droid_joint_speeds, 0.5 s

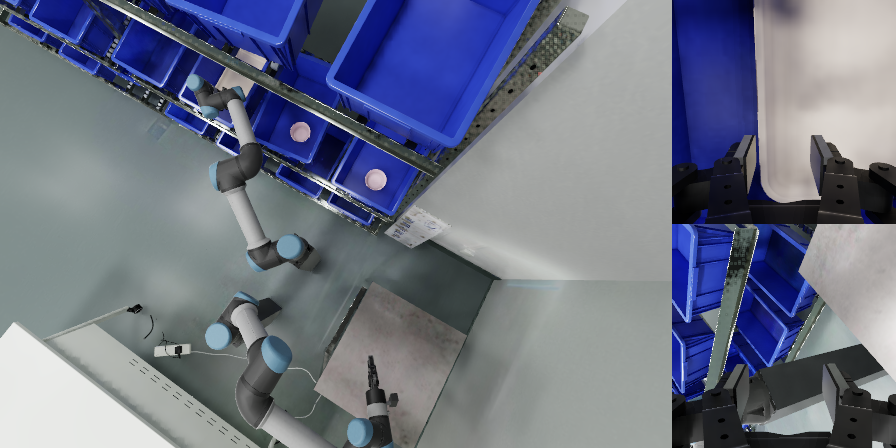R joints -176 -52 57 -53 -50 -54, 582 79 261, -55 61 -57, 38 -43 -82, 47. L joints -31 -23 30 -107 -104 -39, -828 664 73, -3 30 -95, -11 95 30, 35. Camera 256 268 1509, -11 15 -98, 79 61 0

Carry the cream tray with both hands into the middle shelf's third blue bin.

[0.00, 0.00, 0.00, 0.00, 0.00, 0.00, 0.45, 0.01, -0.25, -0.03, 0.28, 0.00, 0.01, 0.59]
